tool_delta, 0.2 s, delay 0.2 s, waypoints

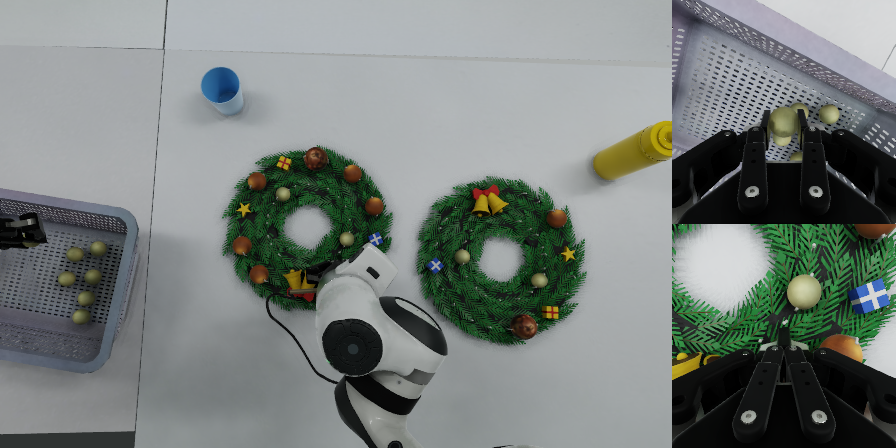R 17 834 51, -3 94 35, 100 1 6, 0. L -508 731 81, 1 100 0, 96 -1 29, 28. Camera 867, 1 99 15, 100 -1 0

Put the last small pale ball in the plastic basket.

R494506513498499501501 L505491568502501502499
